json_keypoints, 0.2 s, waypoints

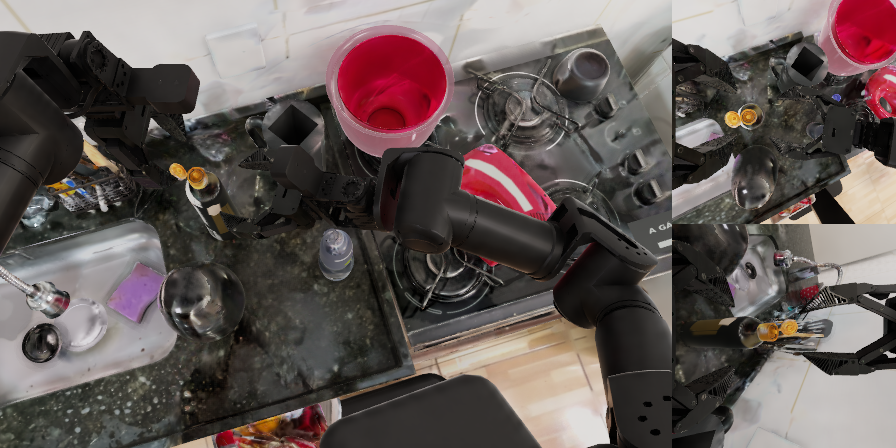R 514 121 321, 50 75 -44, 83 -56 -1, 82. L 545 173 404, -10 -23 -97, -92 39 0, 60. Camera 156 45 1170, 28 -8 -95, -28 -96 0
{"right": {"points": [455.0, 31.2, 373.7, 472.0, 149.3, 321.2, 556.9, 92.3, 320.0]}, "left": {"points": [557.0, 200.5, 520.1, 508.5, 188.4, 403.9, 582.0, 156.9, 404.1]}}

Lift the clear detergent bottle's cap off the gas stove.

{"right": {"points": [453.9, 10.8, 383.6, 477.0, 128.2, 332.0, 558.4, 67.1, 329.7]}, "left": {"points": [556.8, 200.6, 520.1, 508.5, 188.5, 403.9, 582.0, 156.9, 404.1]}}
